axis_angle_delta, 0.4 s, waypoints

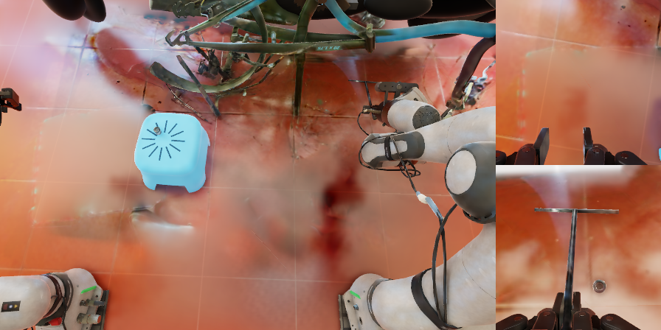R 640 -529 90, 57 -2 -82, -5 -100 -1, 12. L 489 578 333, 21 3 -98, 14 -99 0, 36. Camera 85 -87 1034, 33 1 -94, 2 -100 -1

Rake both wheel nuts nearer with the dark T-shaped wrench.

right position: 9.9 -0.2 -1.9; rotation: -0.08 -0.93 0.37 8.4; gripper: 0.0
